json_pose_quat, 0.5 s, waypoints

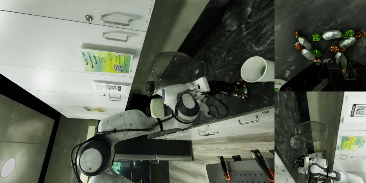R 492 -169 14, 13 -20 -97, 84 54 0, 18. Camera 131 -597 552, 54 83 -13, 0 -16 -99
{"arm": {"position": [0.492, -0.169, 0.014], "rotation": [0.106, 0.477, 0.870, -0.057], "gripper": 0.018}}

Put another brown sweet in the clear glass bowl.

{"arm": {"position": [0.491, -0.170, 0.033], "rotation": [0.106, 0.477, 0.871, -0.057], "gripper": 0.000}}
